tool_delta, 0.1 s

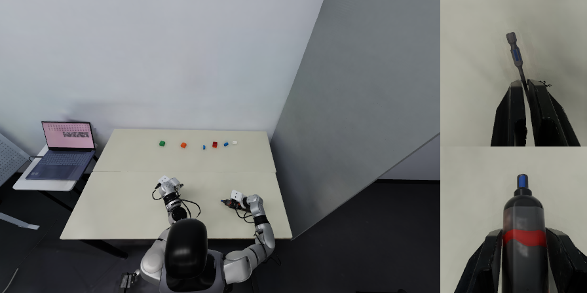R 89 957 403, -67 71 21, 30 1 95, 34. L -239 946 447, -24 96 14, 61 4 79, 4. Camera 1004, 2 76 65, 100 -3 0

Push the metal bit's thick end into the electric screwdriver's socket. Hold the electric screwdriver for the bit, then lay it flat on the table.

R500500500500500500467 L504501499496504524496
